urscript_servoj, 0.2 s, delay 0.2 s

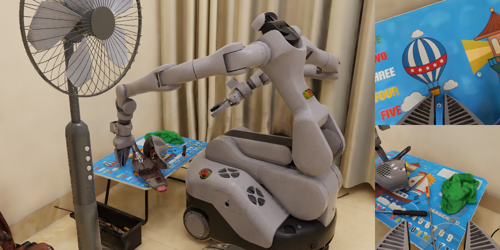R joints -104 -54 35 -138 48 -37 17, 418 -230 197, 63 47 -61, 60 -80 0, 80. L joints -22 25 96 -37 -92 57 0, 634 267 17, 20 -4 -98, -20 -98 0, 11. Camera -689 1515 875, 56 -76 -34, -81 -59 0
servoj([-1.8096, -0.9486, 0.6143, -2.4149, 0.8443, -0.6446, 0.3028]) # right
rq_move(86) # right
servoj([-0.3879, 0.4408, 1.6745, -0.6409, -1.5974, 0.9971, 0.0012]) # left
rq_move(231) # left

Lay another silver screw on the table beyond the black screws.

rq_move(84) # right
servoj([-0.3867, 0.4402, 1.6745, -0.6364, -1.5975, 0.9955, 0.0010]) # left
